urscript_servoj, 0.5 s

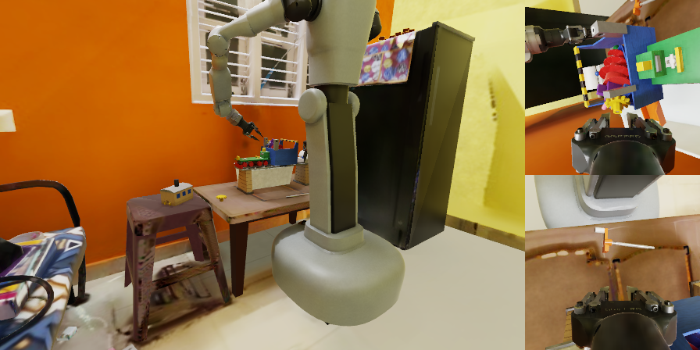R joints 1 59 -109 96 -30 -4 -23, 244 -111 176, -5 26 -96, 15 96 25, 30. L joints 0 -52 94 -60 60 -30 -38, 467 77 298, -4 -80 -59, 19 58 -79, 29. Camera -814 885 450, 81 -53 -25, -54 -84 1
servoj([0.0241, 1.0356, -1.9082, 1.6733, -0.5264, -0.0627, -0.4035]) # right
rq_move(179) # right
servoj([0.0084, -0.9029, 1.6324, -1.0538, 1.0483, -0.5300, -0.6691]) # left
rq_move(181) # left

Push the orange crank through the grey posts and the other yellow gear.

servoj([-0.1360, 1.1970, -1.8668, 1.5124, -0.4373, -0.1256, -0.5348]) # right
rq_move(180) # right
